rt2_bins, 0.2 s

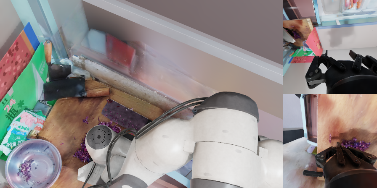R 430 -166 18, 0 0 -100, 99 14 0, 0. L 350 306 399, 50 2 -87, 2 100 3, 88. Camera 204 31 1250, 19 -37 -91, -89 -46 0

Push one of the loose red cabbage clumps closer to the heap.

0 128 128 127 128 128 128 254 128 128 128 128 128 128 0
